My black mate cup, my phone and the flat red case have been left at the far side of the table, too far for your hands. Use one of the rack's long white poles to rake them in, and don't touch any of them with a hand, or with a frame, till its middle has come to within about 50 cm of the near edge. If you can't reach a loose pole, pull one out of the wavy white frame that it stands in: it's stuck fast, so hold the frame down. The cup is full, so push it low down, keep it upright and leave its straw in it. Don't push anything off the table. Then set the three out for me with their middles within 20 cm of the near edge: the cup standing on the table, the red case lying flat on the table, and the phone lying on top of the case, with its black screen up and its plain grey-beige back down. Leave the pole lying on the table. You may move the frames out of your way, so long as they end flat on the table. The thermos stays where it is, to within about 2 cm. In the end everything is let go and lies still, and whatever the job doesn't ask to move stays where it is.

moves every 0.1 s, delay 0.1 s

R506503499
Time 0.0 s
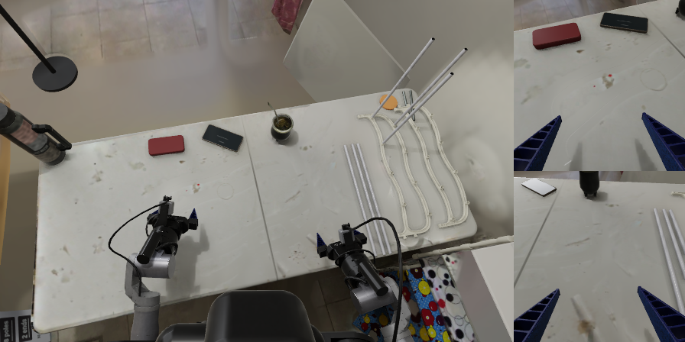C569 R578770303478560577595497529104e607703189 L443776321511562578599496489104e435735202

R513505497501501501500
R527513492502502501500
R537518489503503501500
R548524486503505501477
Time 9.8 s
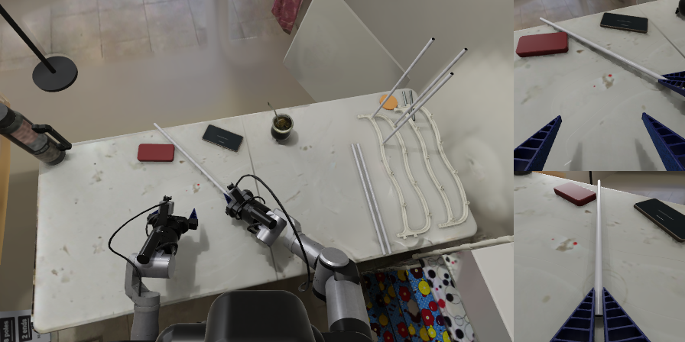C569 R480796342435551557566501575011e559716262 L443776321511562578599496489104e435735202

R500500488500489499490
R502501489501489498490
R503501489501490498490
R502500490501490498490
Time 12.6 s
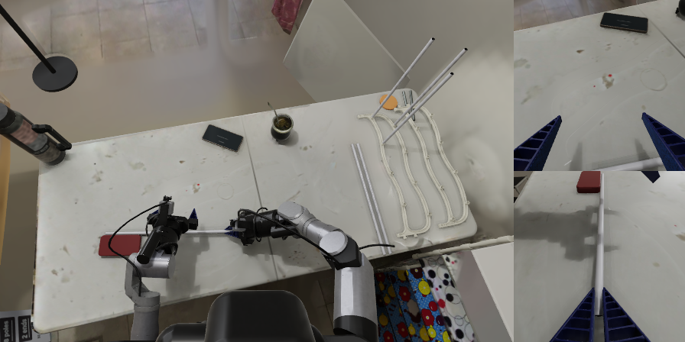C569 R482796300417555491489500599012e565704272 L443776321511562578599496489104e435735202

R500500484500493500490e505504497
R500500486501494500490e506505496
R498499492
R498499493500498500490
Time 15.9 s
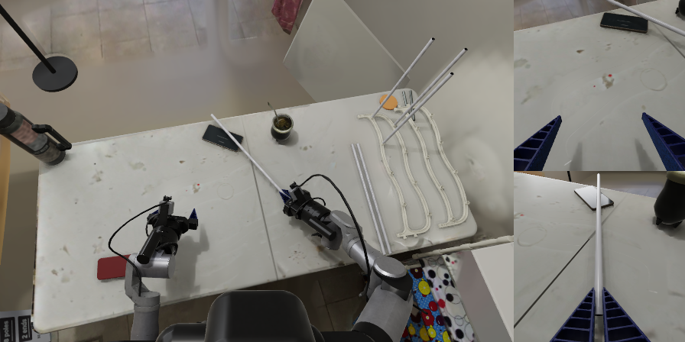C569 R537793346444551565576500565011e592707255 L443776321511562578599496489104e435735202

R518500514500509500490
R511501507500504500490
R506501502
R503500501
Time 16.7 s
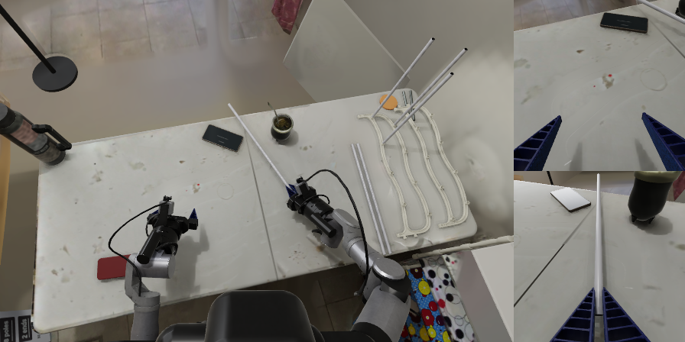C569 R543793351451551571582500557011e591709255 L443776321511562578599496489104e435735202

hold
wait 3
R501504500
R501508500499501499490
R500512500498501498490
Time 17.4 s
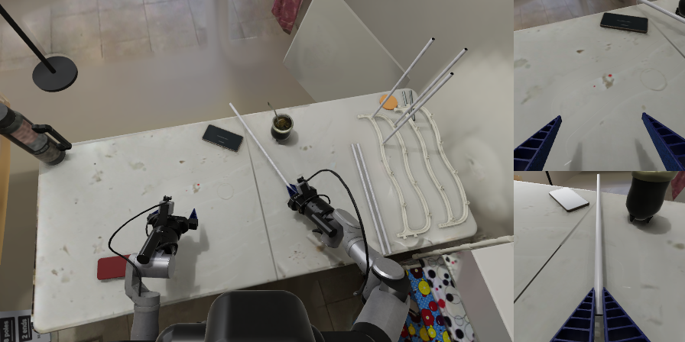C569 R544794351452551571583500556011e590709255 L443776321511562578599496489104e435735202

R498514499497500498490
R496512498498498499490
R494510497498497499490
R492507493498495498490
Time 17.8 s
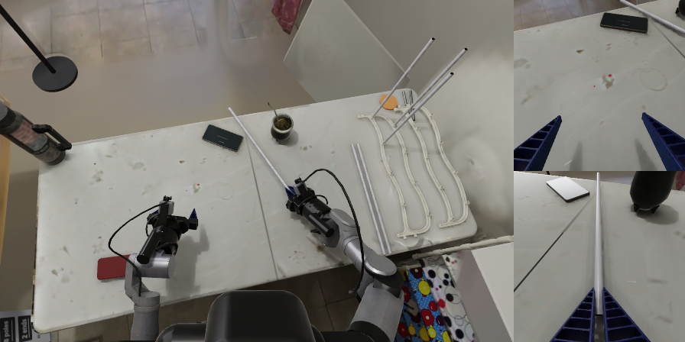C569 R543799350451554569582501557011e587710257 L443776321511562578599496489104e435735202

R488502491499492498490
R487500490499491499490
R486499490500490499490
R488500490500491498490
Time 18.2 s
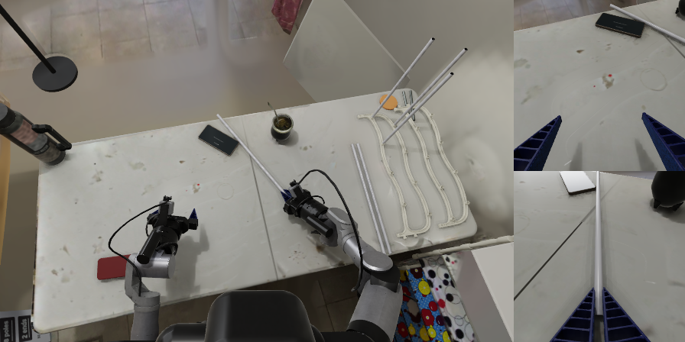C569 R537800346444556561574501567011e586708259 L443776321511562578599496489104e435735202

R489500490499493499490
R487499489499494499490
R487499489499494499490
R487500488499493499490
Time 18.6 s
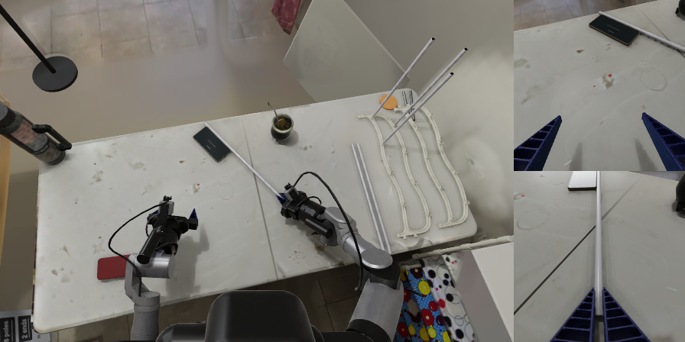C569 R533800342441558556569501573011e587706261 L443776321511562578599496489104e435735202

R488500488500493499490
R489500488500493499490
R489500487499493499490
R490500486499494499490
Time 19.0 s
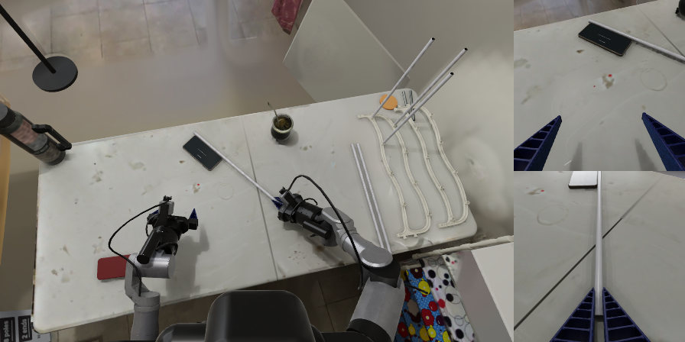C569 R529800337436559550562501579011e587705261 L443776321511562578599496489104e435735202

R490500485500494498490
R490500484500494498490
R490499482499494499490
R491500481499495499490
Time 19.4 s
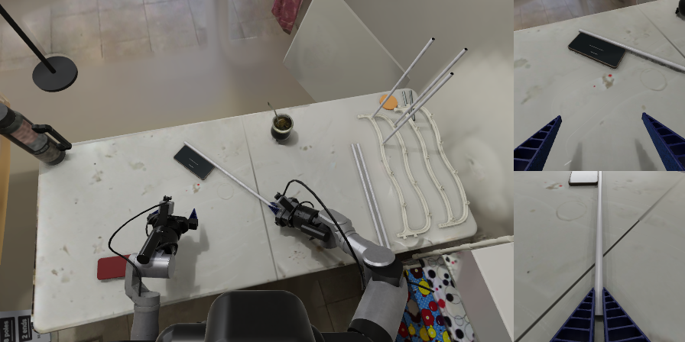C569 R525800331434561544555500583011e589703262 L443776321511562578599496489104e435735202

R491500481500495499490
R491501478500495499490
R492501476499496499490
R492501475499496499490
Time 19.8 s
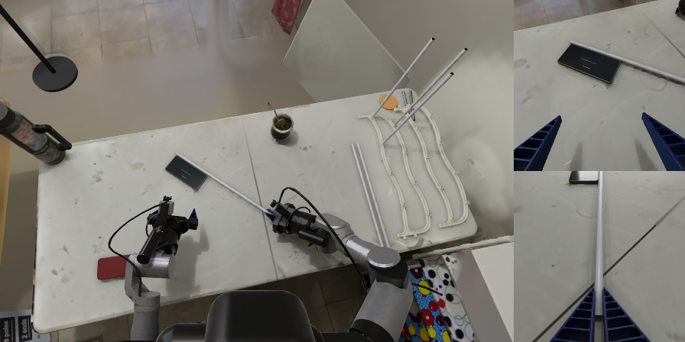C569 R521800322432562539550500587011e592702260 L443776321511562578599496489104e435735202

R492501474499496499490
R492502472499496499490
R492501471499496499490
R491501471499497499490
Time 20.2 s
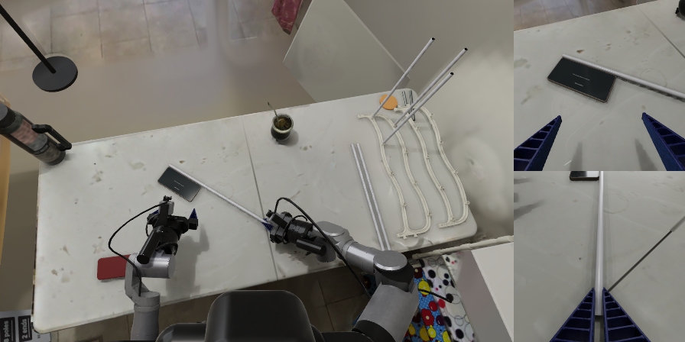C569 R518800313431563535546500589011e595701258 L443776321511562578599496489104e435735202

R491501471500497499490
R492500470499497499490
R492500470
R492500471500498499490
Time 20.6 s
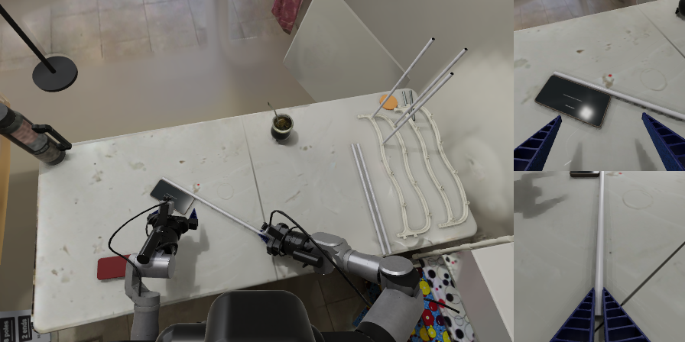C569 R514800301431565533543500590011e599702254 L443776321511562578599496489104e435735202

R492501470
R494499478
R496499483499499500490
R498497492500502500490
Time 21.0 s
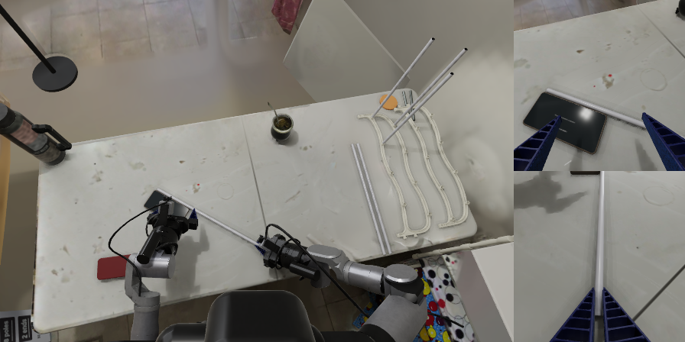C569 R512800292431565531541500591012e601703249 L443776321511562578599496489104e435735202

R500495497500505501490
R501493501501507501490
R502493504501508501490
R500494502500506502490
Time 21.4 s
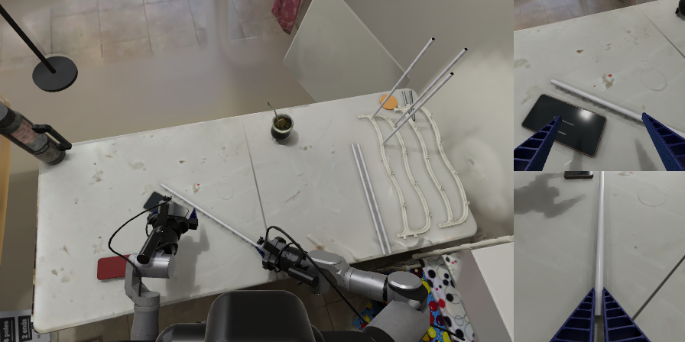C569 R512798291434564538550500587012e603705245 L443776321511562578599496489104e435735202

R501496502500504501490
R501498501
hold
hold
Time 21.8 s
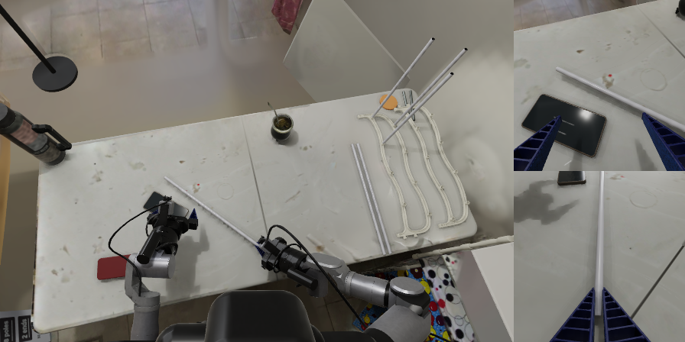C569 R512797292434564540553500585012e604706242 L443776321511562578599496489104e435735202

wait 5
R508499500500502500490
R516497499500503500490
R533494498499506499490 Le483497500
R544490497498508498490 Le478496500
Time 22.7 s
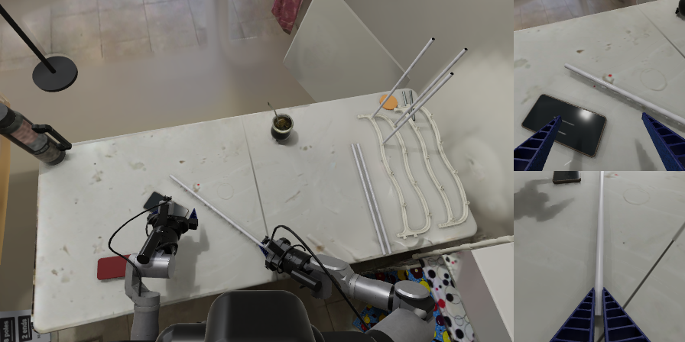C569 R518796292436564543556500583011e607704239 L443776321511562578599496490104e435735202

R558488496498511498490
R564485496498512498490
R569486495497513497490 Le479495502
R567485496497513497490 Le475494502
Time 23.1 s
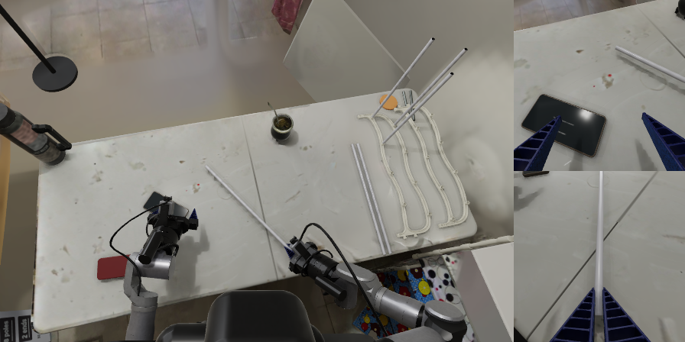C569 R547790290448568551571501571011e618691226 L442776321511562578599496490104e430735202

R567485495497513497490
R567485496498512498490
R569487499498511498490
R572490502498511497490 Le483495502
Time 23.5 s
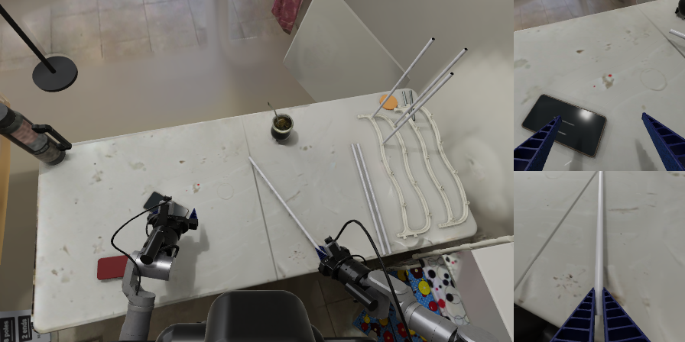C569 R571784289458571556581501559011e622679216 L443776321511562578599496489104e426734203

R570493508499509498490 L496501501498498500500e484496506
R569496512499507498490 L494503501496496500500
R558498522500505498490 L489504503494492500500
R545499531 L483505504492489499500
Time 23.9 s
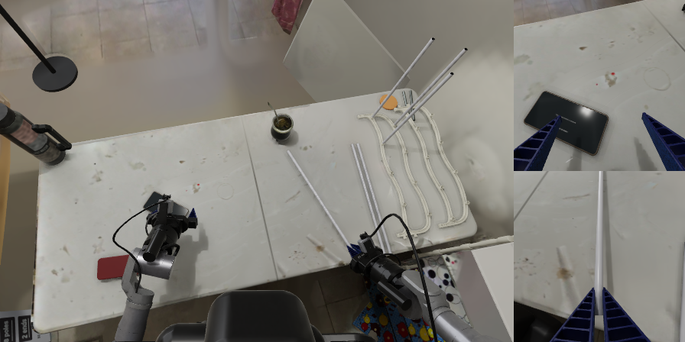C569 R599781292467573559587500549011e623672214 L441777321507565575600496494104e423733206

R523499542e497506535 L479506506490487499500e494499528
R507500550500499499490e494509541 L476507507488485500500e492497533
R491499556500496500490 L477506508488486500500
R483499560501496500490 L476506508489485500500
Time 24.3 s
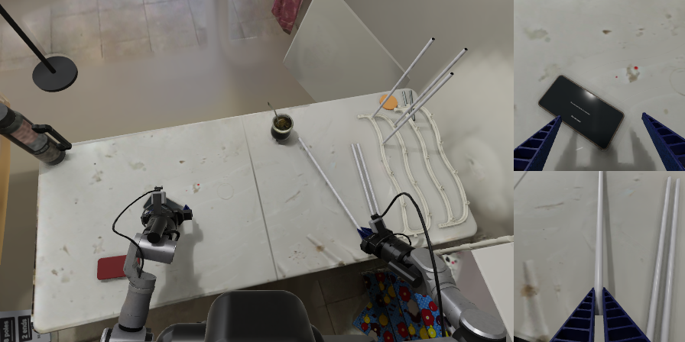C569 R607781309467574559587500549011e621675227 L433780323495577564599496513104e424733217

R481498561501496499490 L477505507490486500500
R482498561501496499490 L481504506491488500500e492491530
R484498554501496500490 L484503505494491500500e489491522
R487498547501497500490 L487501504496494501500
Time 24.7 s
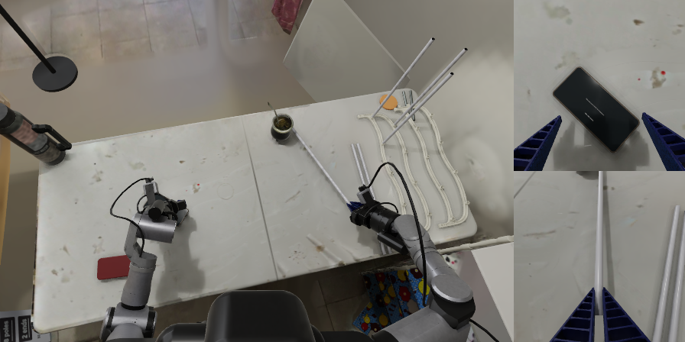C569 R599782333463573557584501554011e614683245 L426783325486585550595498530104e425732229

R493499533 L492501501498496501500
R495498523500499499490 L494499502
R499500511 L495499500
R500499505 L495498501e492497500
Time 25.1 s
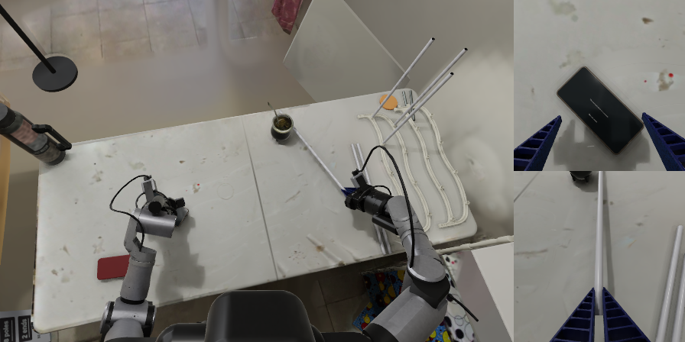C569 R595781346462573556583500556011e606688255 L424783326484587547594499533104e424730232

L495498501e492497500
L495499501
L497500501
L498500500
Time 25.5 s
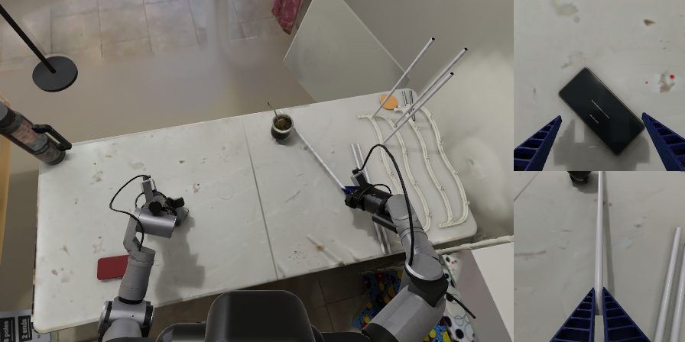C569 R596781346462574556583500556011e605688256 L424783326483587547594500534104e423730232

hold
hold
hold
hold
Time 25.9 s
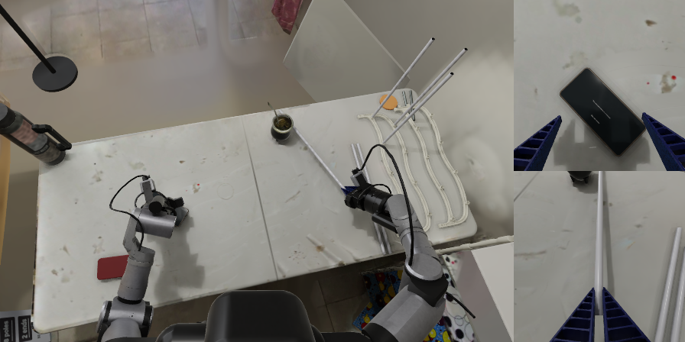C569 R596781346462574556583500556011e605688256 L423783326483587547594500534104e423730232

hold
L500501500500497500500
L500503500500494500500
L501508499500489499500
L501511499500484500500
L501514499500480500500
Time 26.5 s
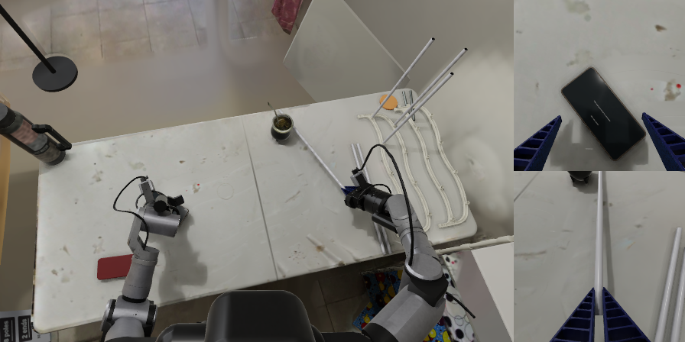C569 R596781346462574556583500556011e605688256 L422785326477586545588499547104e426730234

L503516499500477499500e513497516
L502517498499476499500e510494520
L499515499499478501500
L502514499499480500500
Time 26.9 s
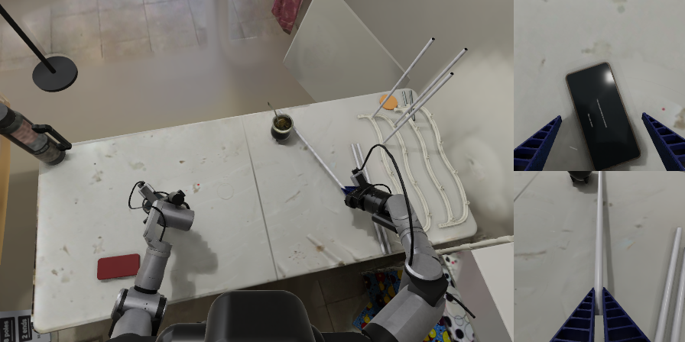C569 R596781346462574556583500556011e605688256 L422792326462586534564498577104e432729241

L502513498499482500500
L500509499499487500500e501491516
L501507499499492500500e494492513
L497502499499497501500
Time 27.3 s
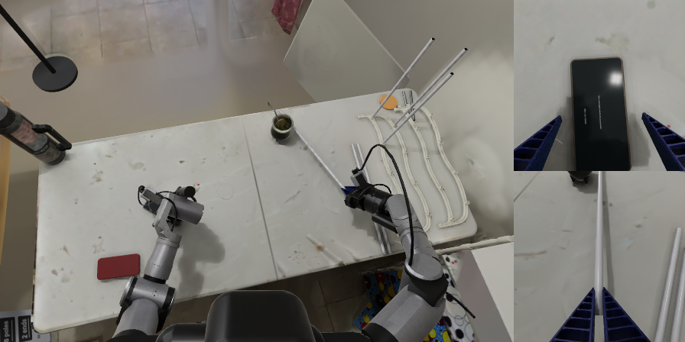C569 R596781346462574556583500556011e605688256 L423795326456586525547498588104e436727246

hold
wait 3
L499502499
L499504499
L499506499
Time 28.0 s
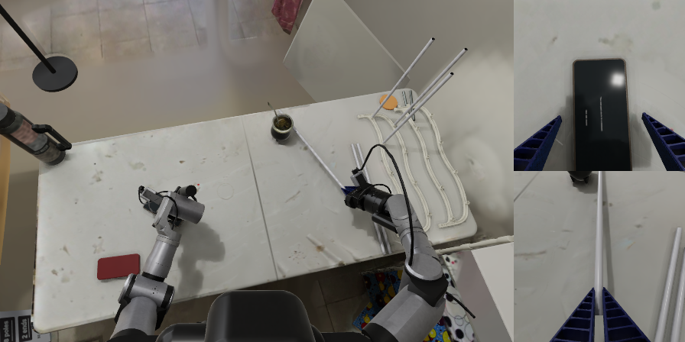C569 R596781346462574556583500556011e605688256 L423796325456587524546499589104e435726248

L499507499499499500500e494496505
L500507498e493495506
L499505501
L501506500
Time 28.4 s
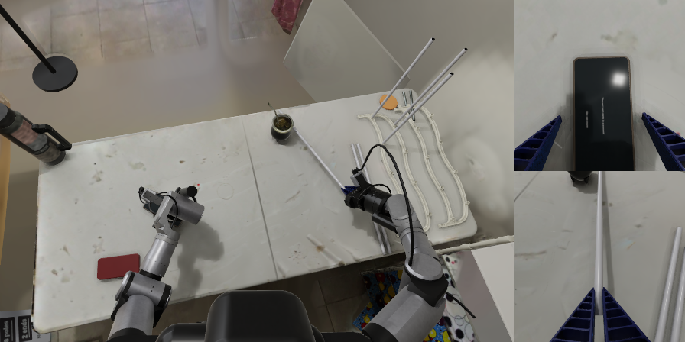C569 R596781346462574556583500556011e605688256 L422799325456587523546500589104e434725249

L500506500
L501506500
L502507500e496497504
L502506500e495496505
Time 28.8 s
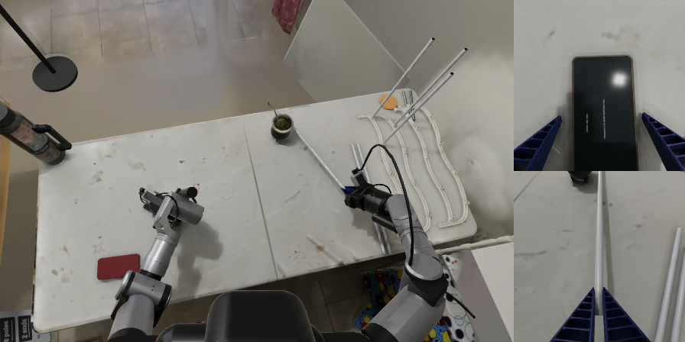C569 R596781346462574556583500556011e605688256 L422801325456587523545500589104e434725249

L499504501
L500505500
L500500500
L500500500
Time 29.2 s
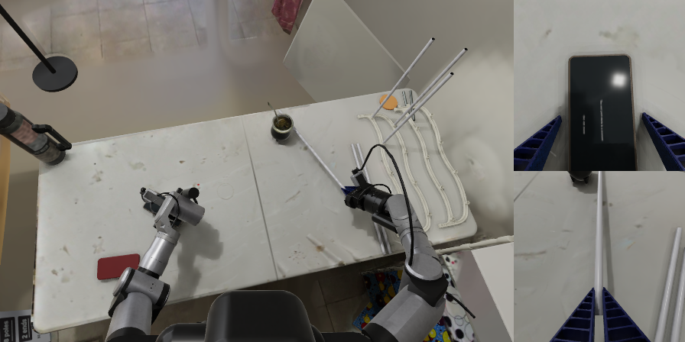C569 R596781346462574556583500556011e605688256 L422802326456587523546500589104e433724250

hold
hold
hold
hold
L500500500500500500460
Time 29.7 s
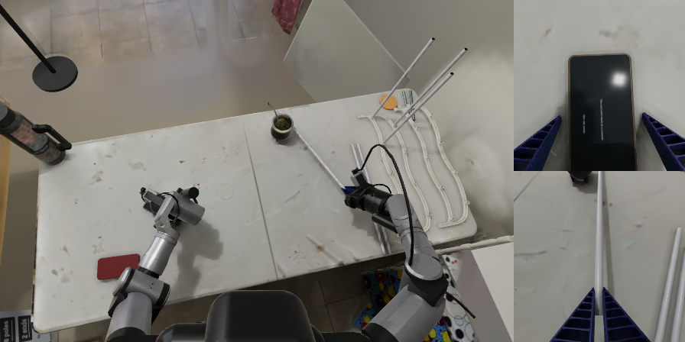C569 R596781346462574556583500556011e605688256 L422802326456587523546500589104e433724250

L500500500500500500460
L500500500500500500471
L500500500500500500480
L500500500500500500480
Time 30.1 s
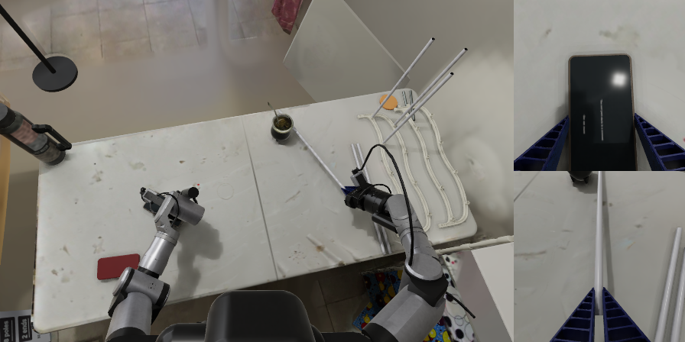C569 R596781346462574556583500556011e605688256 L422802326456587523546500589080e433724250

L500500500500500500480
L500497500
L500494500
L497488496
L494483492
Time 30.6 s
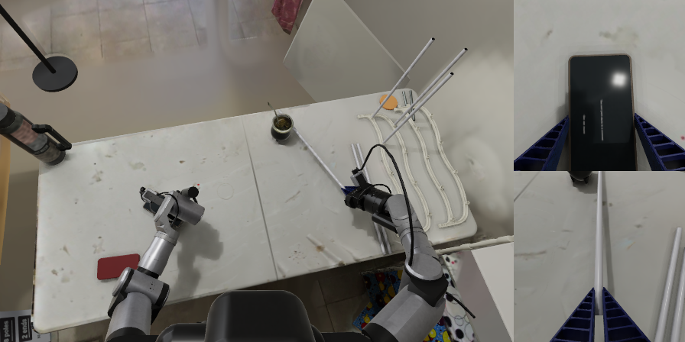C569 R596781346462574556583500556011e605688256 L422800325456587523546500589080e432724249

L488481484501498501490
L485481477501497500490
L479486467500493500490e476506474
L475490462501490500490e478506472
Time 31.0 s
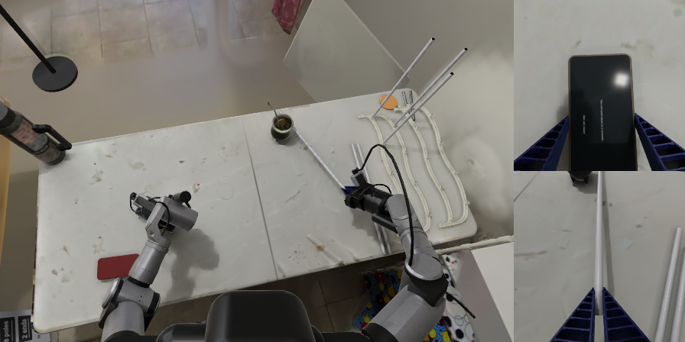C569 R596781346462574556583500556011e605688256 L415793315455587520540500592080e424727241

L473496457500487501490
L472499455500485500490
L471499455501484500490
L471500453500483500490
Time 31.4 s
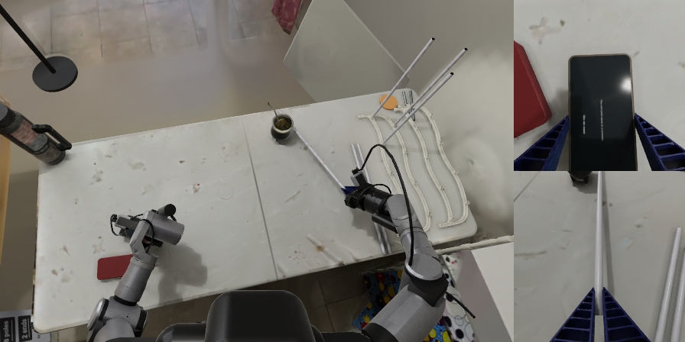C569 R596781346462574556583500556011e605688256 L405792299451587512523500597080e418729230

L471500454500483500490
L471499454500483501490
L474499459500485501490e500503472
L477500464500487500490e502502476
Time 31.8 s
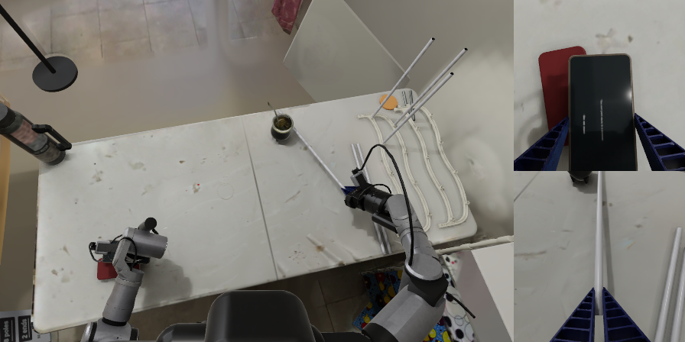C569 R596781346462574556583500556011e605688256 L393792280450586500499500600080e414730218

L486501474500491500490
L490500483500494500490
L496499493500497500490
L499499498
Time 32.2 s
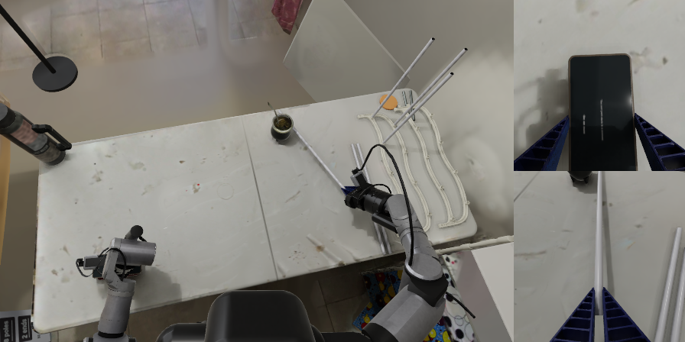C569 R596781346462574556583500556011e605688256 L387792271450587494487500599080e414730211

hold
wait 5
L500503500
L500506500
L501509500501499500490
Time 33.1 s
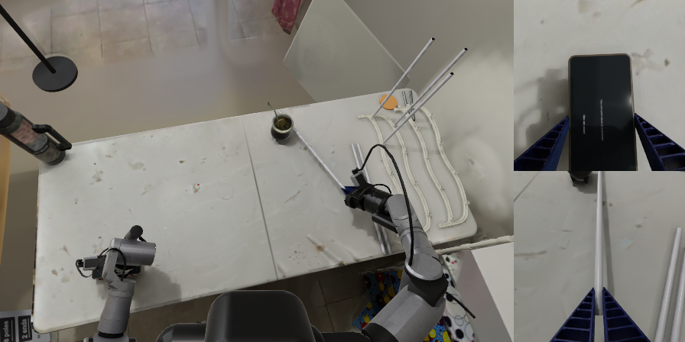C569 R596781346462574556583500556011e605688256 L387793271450586493487500599080e415730211

L501511499
L500509498
L499506498
L499503499500500499514
